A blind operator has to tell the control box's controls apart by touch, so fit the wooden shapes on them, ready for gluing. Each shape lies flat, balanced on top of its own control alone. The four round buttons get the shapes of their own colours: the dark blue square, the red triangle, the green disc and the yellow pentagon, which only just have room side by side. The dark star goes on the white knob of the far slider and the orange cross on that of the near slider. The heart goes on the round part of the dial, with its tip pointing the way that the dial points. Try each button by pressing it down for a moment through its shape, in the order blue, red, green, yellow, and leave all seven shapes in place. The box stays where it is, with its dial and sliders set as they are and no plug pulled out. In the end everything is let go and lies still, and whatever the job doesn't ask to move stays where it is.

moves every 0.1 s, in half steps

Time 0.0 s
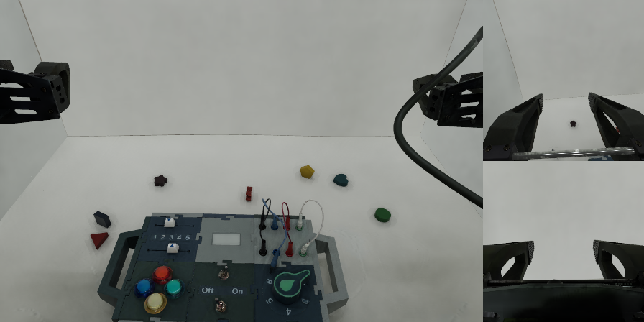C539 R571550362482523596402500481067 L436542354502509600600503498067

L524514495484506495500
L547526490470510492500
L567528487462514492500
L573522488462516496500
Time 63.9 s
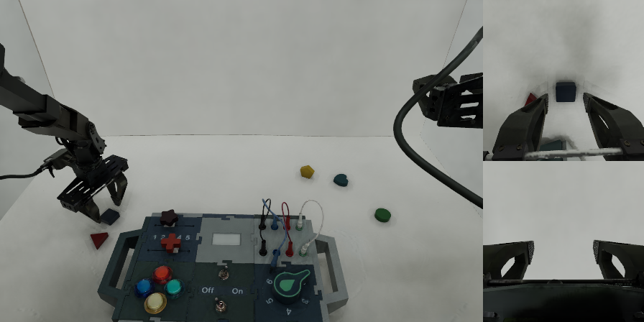C539 R571550362482523596402500481067 L427636374500600500543500590051

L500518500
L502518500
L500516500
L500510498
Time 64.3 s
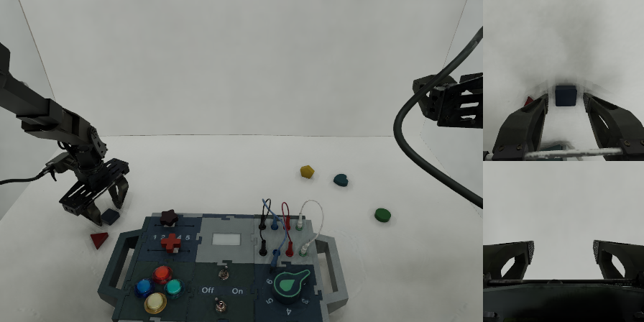C539 R571550362482523596402500481067 L427638374500600500543500590051

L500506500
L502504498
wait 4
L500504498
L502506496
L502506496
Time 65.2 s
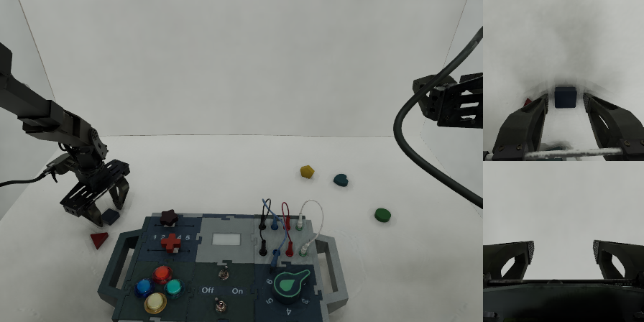C539 R571550362482523596402500481067 L427639374500600500543500590051

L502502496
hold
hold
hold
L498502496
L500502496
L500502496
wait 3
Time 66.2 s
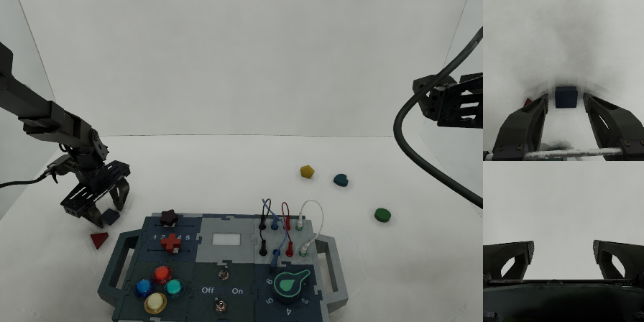C539 R571550362482523596402500481067 L428639374500600500543500590051

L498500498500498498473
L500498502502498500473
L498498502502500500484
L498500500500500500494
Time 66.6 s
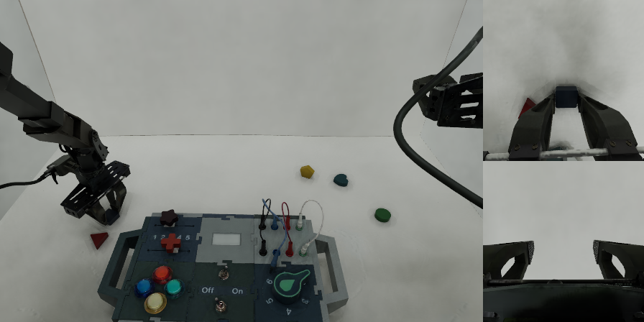C539 R571550362482523596402500481067 L428639373500600500542500591031

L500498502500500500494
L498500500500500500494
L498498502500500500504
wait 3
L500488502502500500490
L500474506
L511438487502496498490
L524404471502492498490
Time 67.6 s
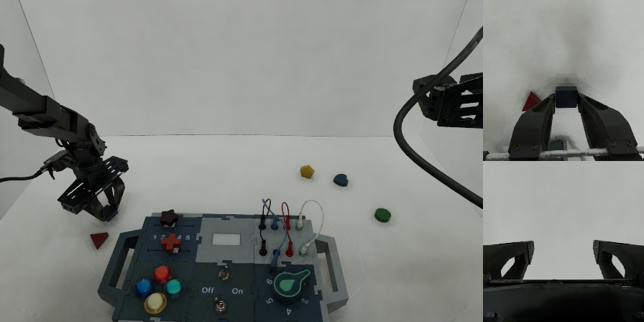C539 R571550362482523596402500481067 L428633372500600500541500591031

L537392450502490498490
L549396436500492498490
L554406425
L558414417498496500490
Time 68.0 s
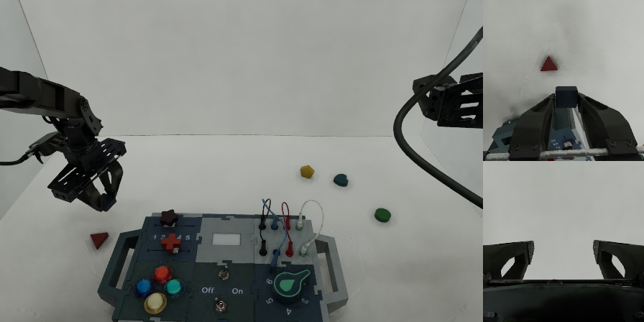C539 R571550362482523596402500481067 L436615362501600501536499593031

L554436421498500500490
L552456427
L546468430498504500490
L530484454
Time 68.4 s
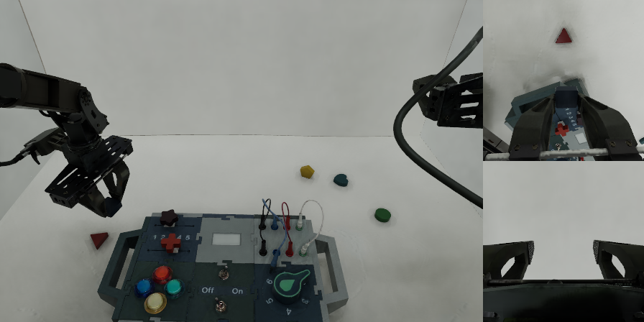C539 R571550362482523596402500481067 L444606350501600500537499593031

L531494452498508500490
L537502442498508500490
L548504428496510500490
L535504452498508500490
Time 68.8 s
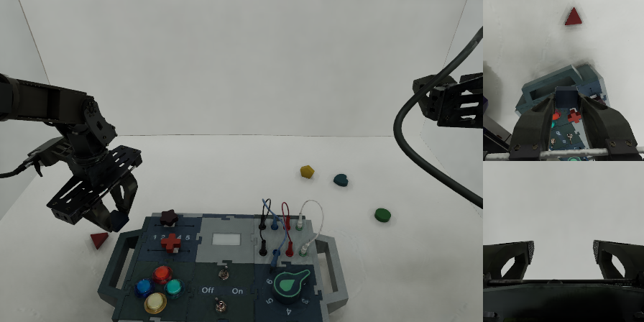C539 R571550362482523596402500481067 L450605341502600500542499591031

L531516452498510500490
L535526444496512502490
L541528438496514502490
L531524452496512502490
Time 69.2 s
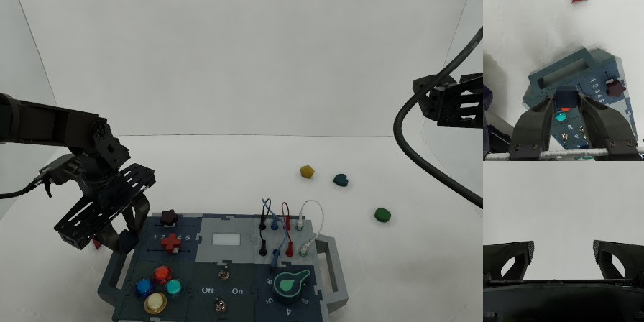C539 R571550362482523596402500481067 L457608332502600499548500588031

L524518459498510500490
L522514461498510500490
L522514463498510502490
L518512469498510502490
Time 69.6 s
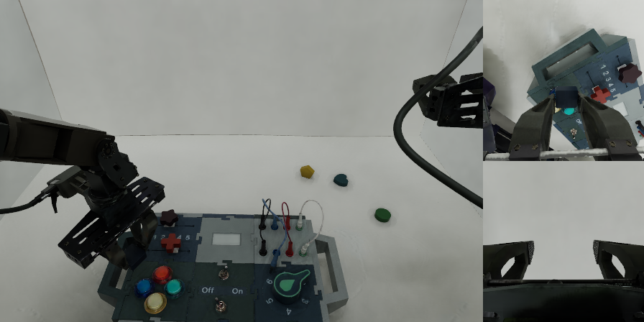C539 R571550362482523596402500481067 L460609326502600500553499585031

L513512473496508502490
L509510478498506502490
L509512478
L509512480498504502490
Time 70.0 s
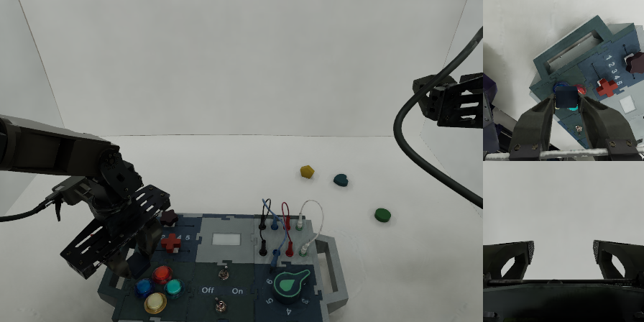C539 R571550362482523596402500481067 L462610323502600500556499583031

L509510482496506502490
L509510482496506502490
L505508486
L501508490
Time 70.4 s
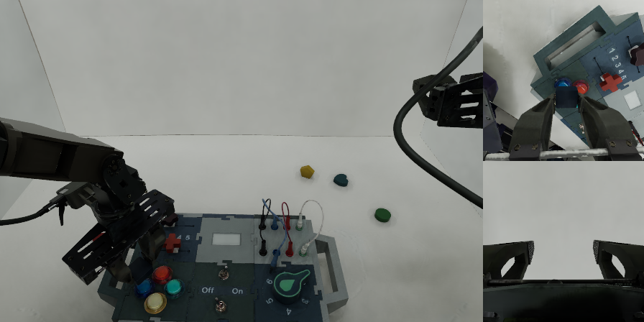C539 R571550362482523596402500481067 L464610321502600499558500581031

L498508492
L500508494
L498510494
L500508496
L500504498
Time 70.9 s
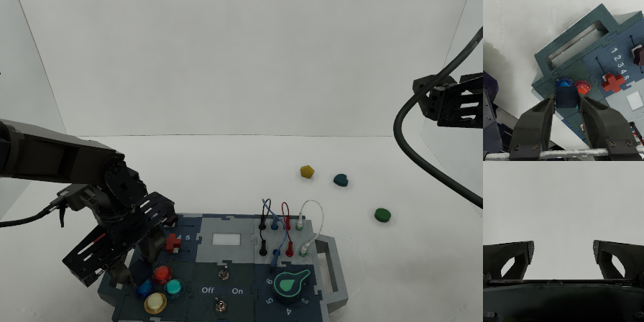C539 R571550362482523596402500481067 L464611321501600499558501581031

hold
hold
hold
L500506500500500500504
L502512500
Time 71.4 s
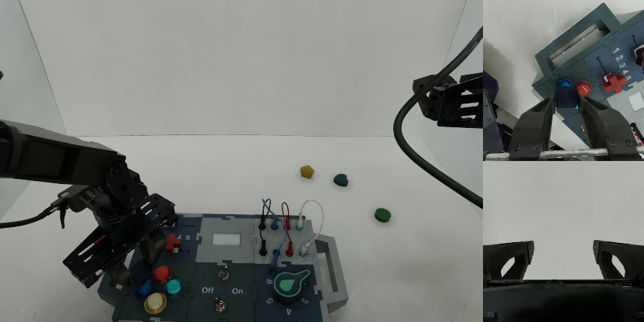C539 R571550362482523596402500481067 L463612321501600498558501581031

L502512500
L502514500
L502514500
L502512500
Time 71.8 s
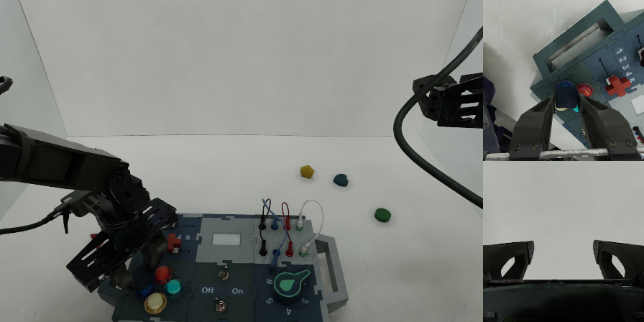C539 R571550362482523596402500481067 L464614321501600498558501581031

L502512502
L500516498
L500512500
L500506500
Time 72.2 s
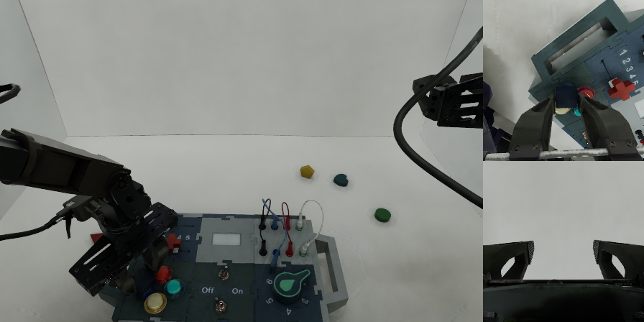C539 R571550362482523596402500481067 L464616321501600498558501581031

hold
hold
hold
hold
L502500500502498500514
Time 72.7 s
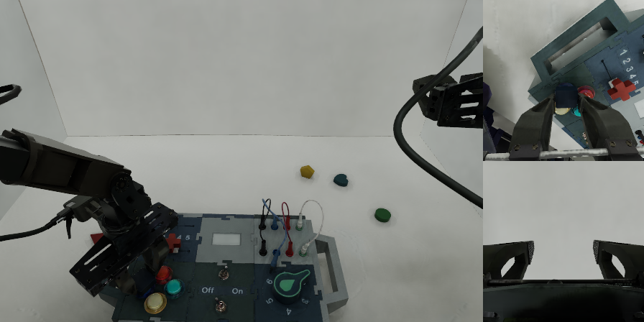C539 R571550362482523596402500481067 L464617321501600498558501581032

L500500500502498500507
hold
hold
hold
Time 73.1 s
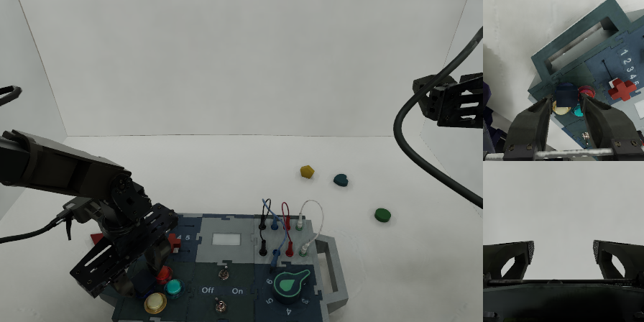C539 R571550362482523596402500481067 L464617320501600498558501582038

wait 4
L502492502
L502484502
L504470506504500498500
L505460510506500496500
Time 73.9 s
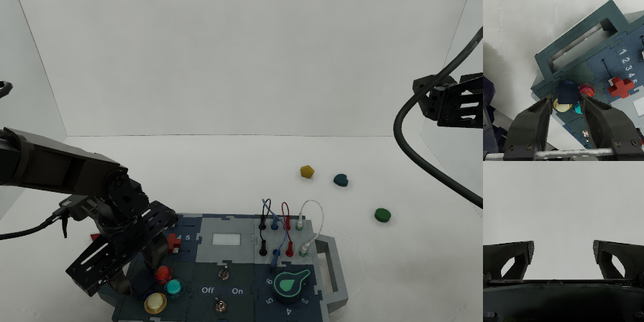C539 R571550362482523596402500481067 L463614320501600499557500582038

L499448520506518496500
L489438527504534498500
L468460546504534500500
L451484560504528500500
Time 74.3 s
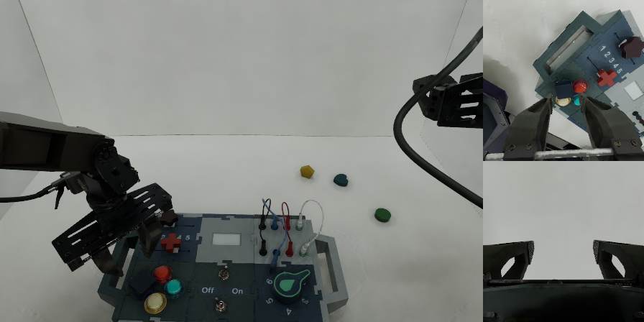C539 R571550362482523596402500481067 L460607324501600500572499569038

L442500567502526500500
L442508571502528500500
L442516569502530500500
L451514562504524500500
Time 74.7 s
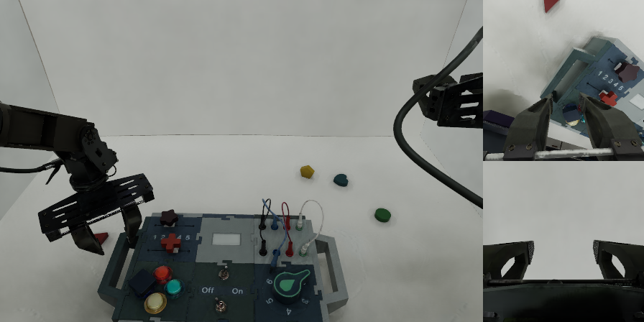C539 R571550362482523596402500481067 L450610333501600500584500554038

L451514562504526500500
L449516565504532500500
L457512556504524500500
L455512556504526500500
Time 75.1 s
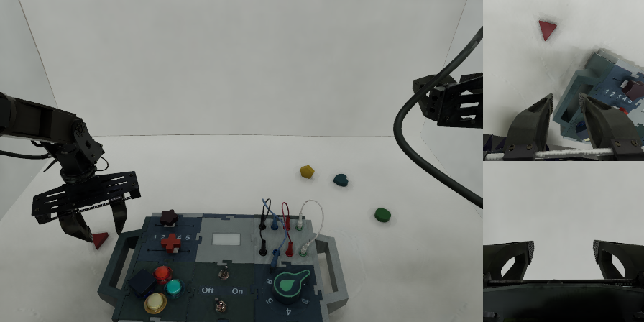C539 R571550362482523596402500481067 L443613340501600499592500539038

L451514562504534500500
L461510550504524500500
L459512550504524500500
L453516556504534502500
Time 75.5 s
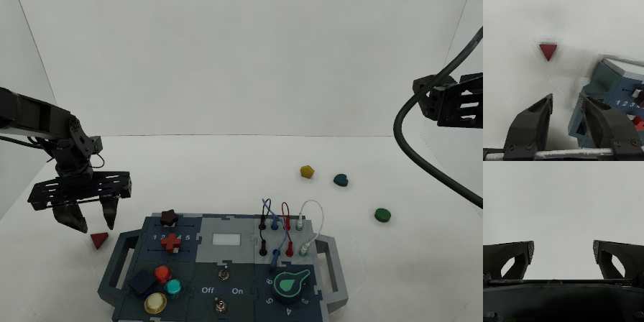C539 R571550362482523596402500481067 L437616347501600499598500521038

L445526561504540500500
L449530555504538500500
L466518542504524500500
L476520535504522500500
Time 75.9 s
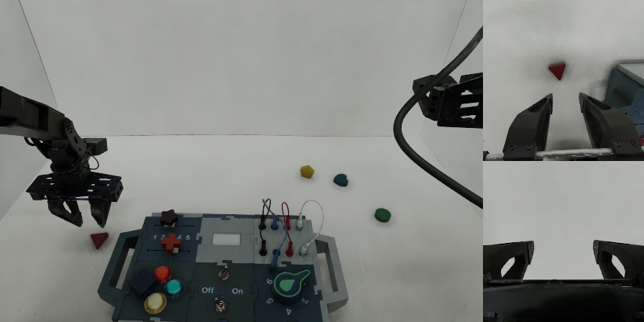C539 R571550362482523596402500481067 L429622354500600498600500496038

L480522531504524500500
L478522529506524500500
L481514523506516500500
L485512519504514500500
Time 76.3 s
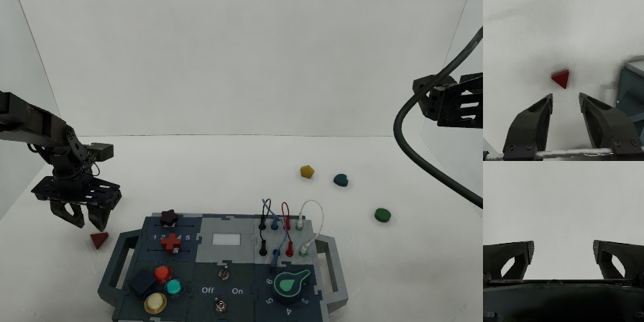C539 R571550362482523596402500481067 L427627356500600498598500482038

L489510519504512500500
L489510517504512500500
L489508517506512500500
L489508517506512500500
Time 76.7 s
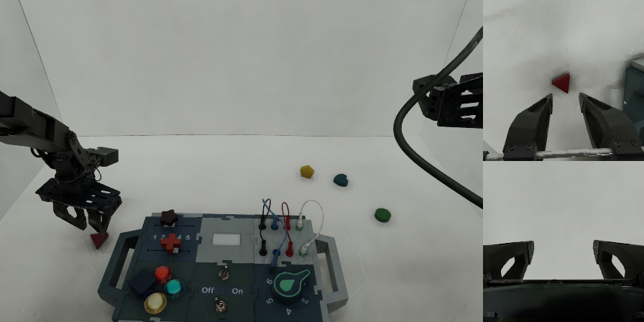C539 R571550362482523596402500481067 L427630357500600499596500473038

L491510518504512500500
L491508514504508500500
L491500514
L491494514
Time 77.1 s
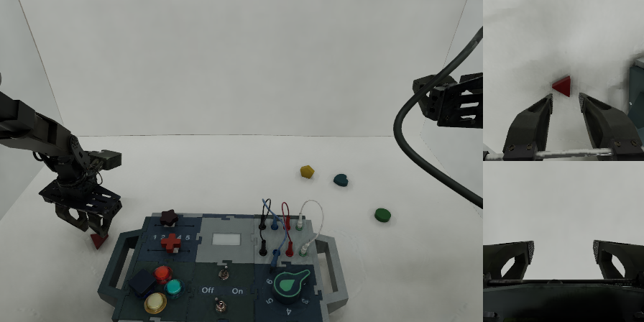C539 R571550362482523596402500481067 L427632357500600499595500469038

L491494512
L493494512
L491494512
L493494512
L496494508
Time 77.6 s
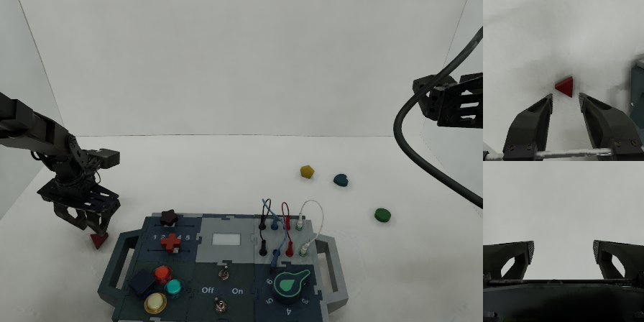C539 R571550362482523596402500481067 L426632358500600500595500469038

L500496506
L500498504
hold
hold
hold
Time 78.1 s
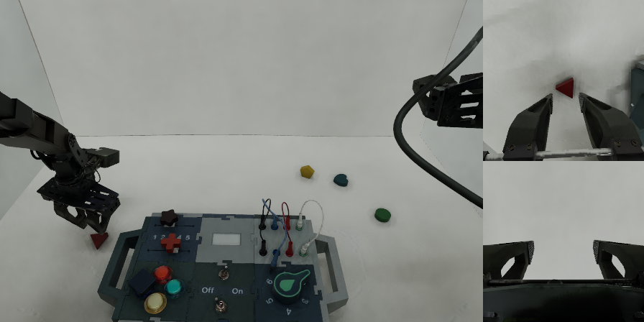C539 R571550362482523596402500481067 L426631358500600500595500469038

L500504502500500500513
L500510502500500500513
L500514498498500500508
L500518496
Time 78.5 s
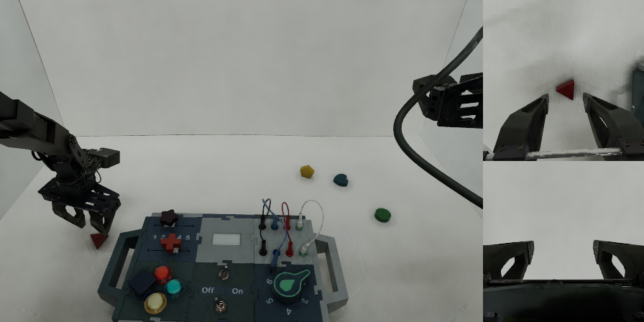C539 R571550362482523596402500481067 L426632359500600501595500469050

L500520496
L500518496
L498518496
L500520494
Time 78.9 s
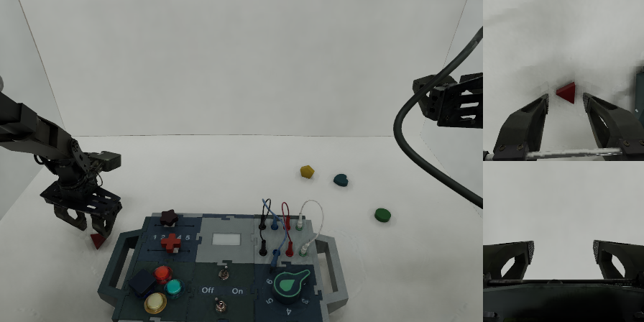C539 R571550362482523596402500481067 L426635359500600501595500469050

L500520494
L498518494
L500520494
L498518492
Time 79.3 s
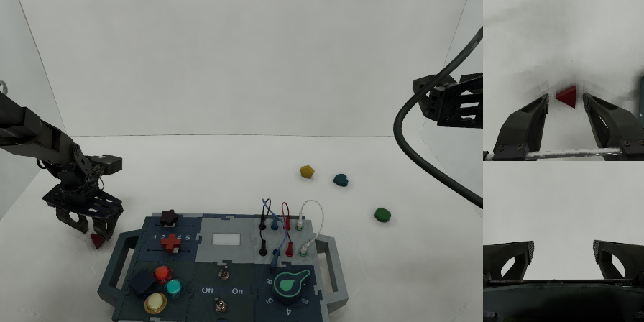C539 R571550362482523596402500481067 L426637359500600501595500469050

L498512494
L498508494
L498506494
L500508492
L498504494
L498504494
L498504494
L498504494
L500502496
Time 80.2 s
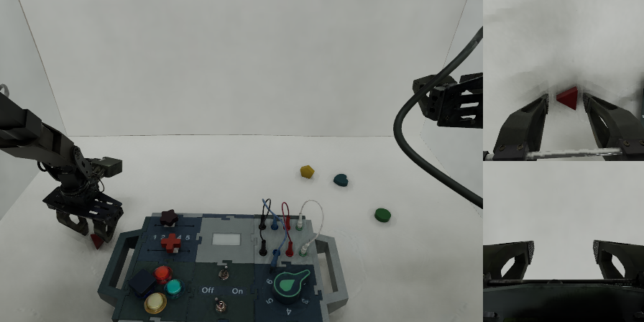C539 R571550362482523596402500481067 L425638359500600501595500469050

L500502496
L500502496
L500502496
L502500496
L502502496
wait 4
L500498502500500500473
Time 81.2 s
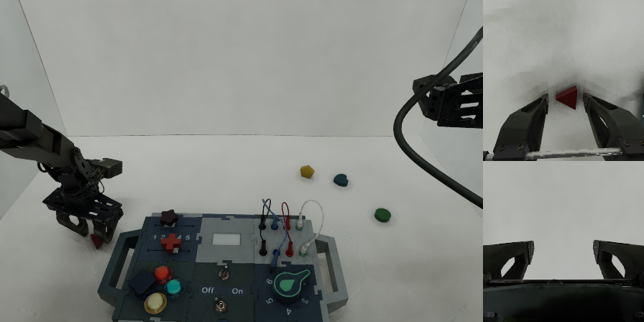C539 R571550362482523596402500481067 L425639359500600500595500469045

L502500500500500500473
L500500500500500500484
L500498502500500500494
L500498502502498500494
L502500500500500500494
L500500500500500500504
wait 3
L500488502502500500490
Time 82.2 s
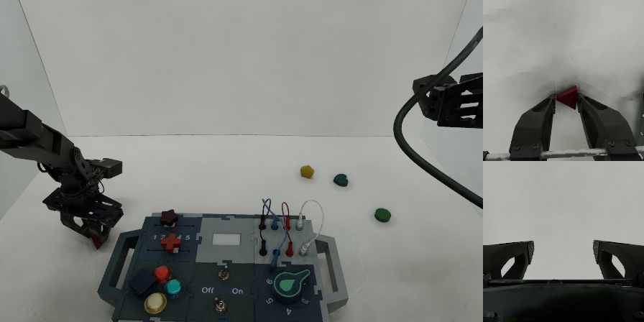C539 R571550362482523596402500481067 L425639358500600500595500469030

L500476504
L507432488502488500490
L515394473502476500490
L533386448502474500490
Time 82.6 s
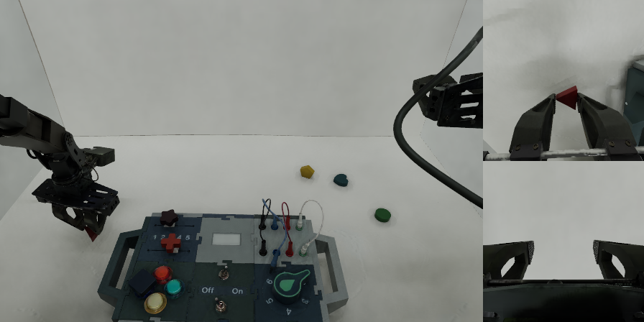C539 R571550362482523596402500481067 L427627355500600500598500479030

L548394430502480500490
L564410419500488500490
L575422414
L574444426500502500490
